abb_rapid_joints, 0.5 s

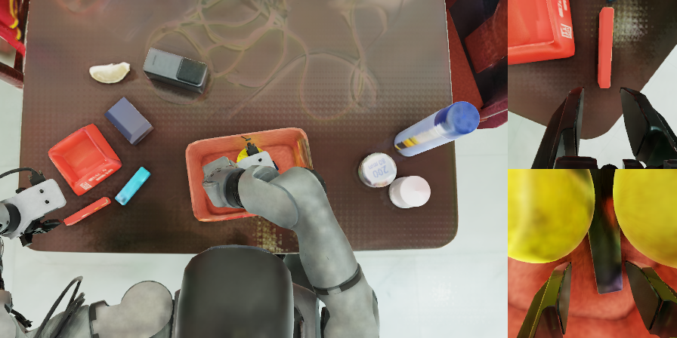R joints -130 1 123 10 -99 -36 -28, 210 33 18, 0 -11 -99, -90 -43 5, 45. L joints -88 124 -105 7 -37 -3 -70, 138 371 89, 7 -23 -97, -85 -52 6, 30. Camera 144 4 849, 12 -1 -99, 3 -100 1
T_ROB_R: MoveAbsJ [-130.2,0.7,122.8,10.0,-98.9,-36.3,-28.2], vmax, fine, tool0;
T_ROB_R: g_MoveTo 44.9;
T_ROB_L: MoveAbsJ [-88.1,123.9,-104.9,7.5,-36.8,-2.8,-69.7], vmax, fine, tool0;
T_ROB_L: g_MoveTo 30.4;

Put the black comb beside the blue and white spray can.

T_ROB_R: MoveAbsJ [-129.9,0.7,123.9,9.3,-98.9,-35.3,-27.6], vmax, fine, tool0;
T_ROB_R: g_MoveTo 0.0;
T_ROB_L: g_MoveTo 30.2;
